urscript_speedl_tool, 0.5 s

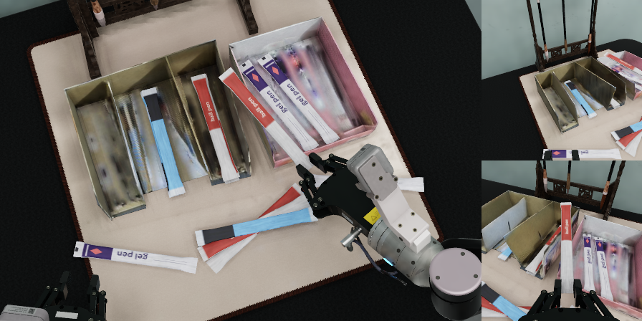R 93 901 303, -61 38 70, 75 -3 66, 17. L -196 853 136, 9 47 88, 99 0 -11, 28. Camera 1000, 0 95 33, 100 0 0

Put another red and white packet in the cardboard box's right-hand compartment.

speedl(in_tool([0.019, -0.095, 0.066, -0.38, 0.03, 0.17]), a=5) # right
rq_move(211) # right
speedl(in_tool([0.000, 0.000, 0.000, 0.00, 0.00, 0.00]), a=5) # left
rq_move(158) # left
